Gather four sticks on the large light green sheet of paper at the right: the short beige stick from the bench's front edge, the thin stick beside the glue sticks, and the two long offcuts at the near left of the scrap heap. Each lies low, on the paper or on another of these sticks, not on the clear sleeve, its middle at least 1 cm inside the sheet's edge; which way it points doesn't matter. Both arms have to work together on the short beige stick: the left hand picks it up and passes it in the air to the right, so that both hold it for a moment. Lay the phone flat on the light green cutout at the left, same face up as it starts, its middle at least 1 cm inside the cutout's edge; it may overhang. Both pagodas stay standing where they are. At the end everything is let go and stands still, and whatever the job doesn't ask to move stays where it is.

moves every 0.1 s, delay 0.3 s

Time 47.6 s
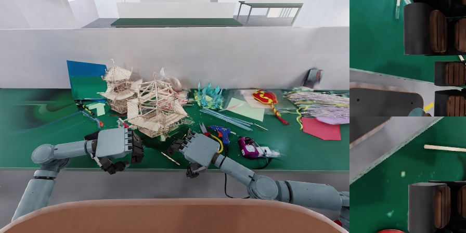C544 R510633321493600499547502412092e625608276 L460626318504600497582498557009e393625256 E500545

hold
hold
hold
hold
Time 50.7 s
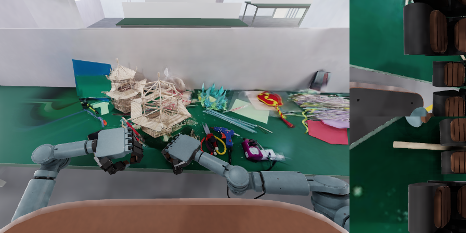C544 R500646328506599487544486411017e610605285 L461626318504600497583498556006e393625256 E500545

R498503502
hold
R500495500
R500489500
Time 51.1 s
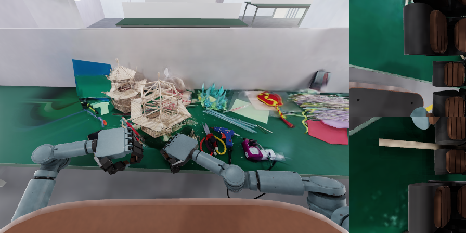C544 R498647329505599488544487411006e607606285 L461626318504600497583498556006e393625256 E500545

R500482500
R500476500
R500485500
R499496500
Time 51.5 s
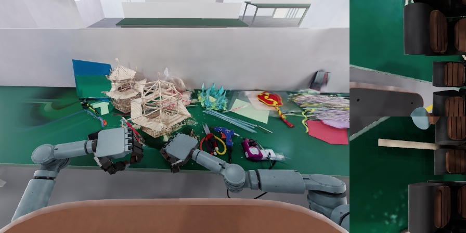C544 R498645329506599487544486411006e607604287 L461626318504600497583498556006e393625256 E500545

hold
hold
hold
R502501500500496500500
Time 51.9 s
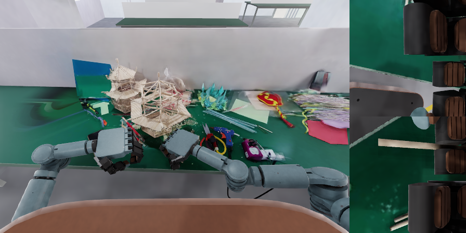C544 R498640329506599488545486412006e608601290 L461626318504600497583498556006e393625256 E500545

R504501500500493500500
R508503500501489500500
R510503499501484500500
R513504500500482499500
R513504500499481500500
R511503499499480501500
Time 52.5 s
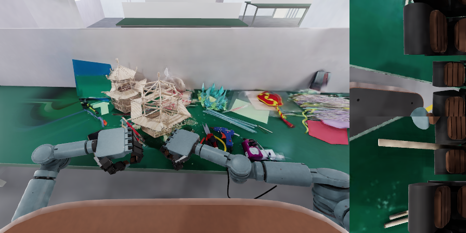C544 R499640328507599489557487419006e611602288 L461626318504600497583498556006e393625256 E500545

R511503498499481501500
R510502498499481501500
R511502499499480500500
R509504500500483500500
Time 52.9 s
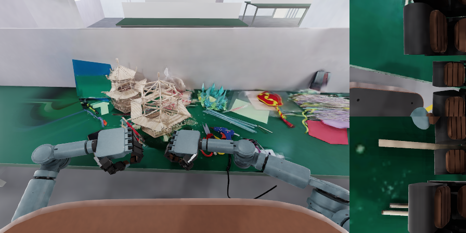C544 R505642327511599492579486440006e610607284 L461626318504600497583498556006e393625256 E500545

R507505501500486500500
R505509499499491500500
R502512500500496500500
R500511500
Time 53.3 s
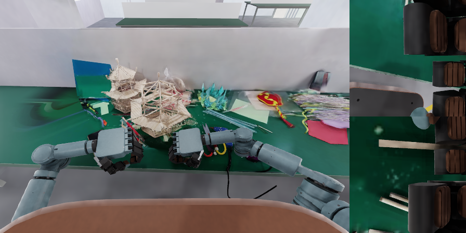C544 R509643327512599495592487464006e604603288 L461626318504600497583498556006e393625256 E500545

R499507500
R505500500500500500517
R511494501500500500517
R515493502500500500525
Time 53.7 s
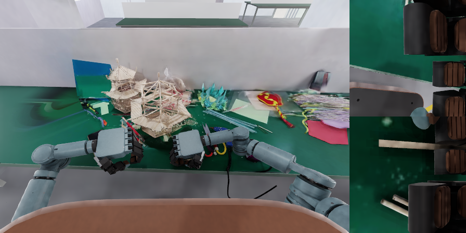C544 R510647327513599496594487469006e600602290 L461626318504600497583498556006e393625256 E500545

R516494502500500500518
R515496503500500500526
R515497503500500500520
R515497502500500500527
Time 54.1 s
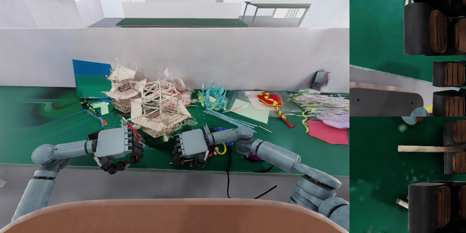C544 R514645327512599495594487470030e603602290 L461626318504600497583498556006e393625256 E500545

R515497503500501500521
R512494503500501500518
R509491502500500500511
R507490500501500500505
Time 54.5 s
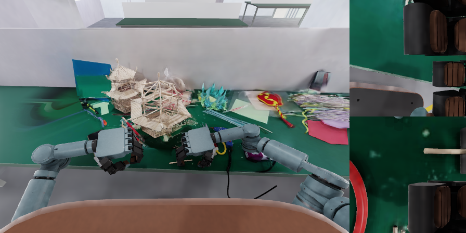C544 R521644328512599495594487470063e608601290 L461626318504600497583498556006e393625256 E500545

R507490499
R513484497
R519478496500501500500
R523480495500508500495
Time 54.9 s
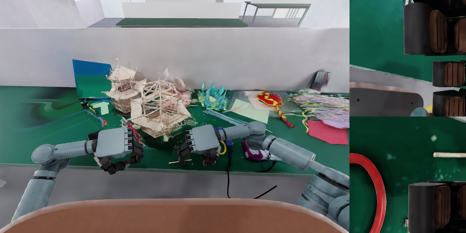C544 R524640328512599495594487470077e613600289 L461626318504600497583498556006e393625256 E500545

R524485494500515500495
R526491493499521500489 L505502501500500500507
R526494492499526500491 L510503502500501500507
R526496491499528499490 L520505503499502500522
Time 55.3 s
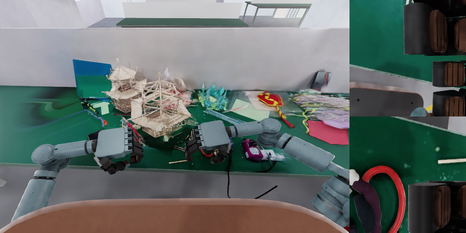C544 R532631326512599494591487462075e624599285 L461626318504600497583498556006e393625256 E500545

R526496490499527499492 L529507505499502500519
R527496491500527499489 L534507506500503500529
R522498491500523499492 L535507506500503500521
R517499495500515499500 L520504503500502499510
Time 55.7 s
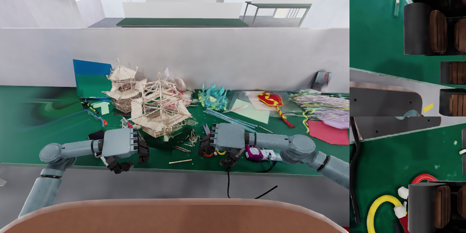C544 R543628324508599487569485430056e643598270 L467628319504600496583499555024e396624258 E500545

R521497496500518499491 L520504503500502499522
R524495493499525499490 L530508506500503500521
R526497490497527500490 L535507505500503500528
R521497489497525501493e496521490 L533506505499503500519
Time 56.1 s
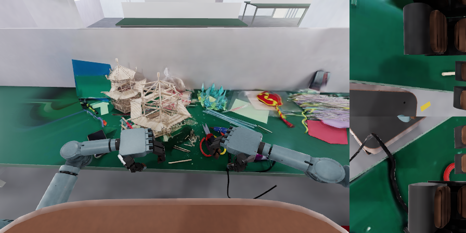C544 R550627320505599484547484413044e655584266 L477630320504600496585499552048e404624261 E500545

R514499491497518501494e494523492 L524504504499503499516
R507500492497511502500 L515502503500502499509
R504500497499505500500 L507502501
L502500500
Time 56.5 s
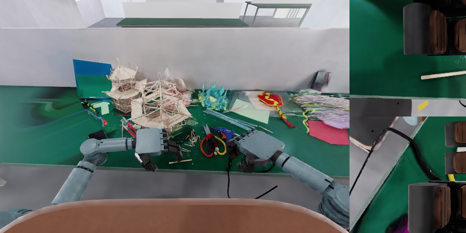C544 R561624318499599483508483402026e657582264 L491634323504600496588499548087e412621265 E500545

hold
hold
hold
L504503501500499502491
